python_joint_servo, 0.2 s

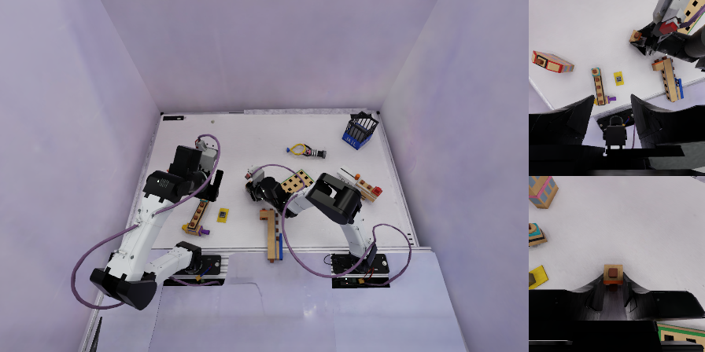R joints 54 121 54 47 9 3, 323 104 18, 66 66 -35, 71 -71 0, 31. L joints -20 58 68 -66 0 0, 204 234 220, 53 -19 -83, -34 -94 0, 70. Camera -178 27 953, 51 1 -86, 0 -100 -2
right.servo_j([0.950, 2.117, 0.948, 0.812, 0.154, 0.060])
right.gripper.move(0.031)
left.servo_j([-0.341, 1.012, 1.188, -1.152, 0.005, 0.003])
left.gripper.move(0.070)

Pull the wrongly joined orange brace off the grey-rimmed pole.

right.servo_j([0.951, 2.122, 0.949, 0.791, 0.154, 0.060])
right.gripper.move(0.000)
